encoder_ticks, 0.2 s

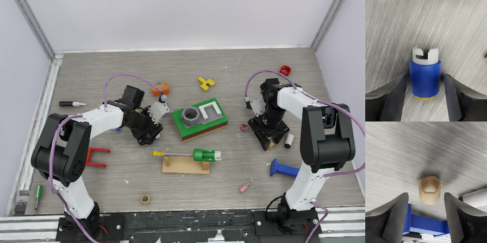R joints 4 104 65 -53 0 -23, 271 -298 26, -3 0 -100, 46 -89 -2, 49. L joints -22 101 58 -23 21 39, 320 133 19, 21 -47 -86, -91 -41 1, 50. Camera -182 16 959, 51 -1 -86, -3 -100 -1
2097,3227,2785,1446,2048,1789,49,1795,3203,2703,1791,2285,2497,50

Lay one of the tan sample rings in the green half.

2088,3229,2782,1465,2042,1782,49,1795,3203,2703,1791,2285,2497,49
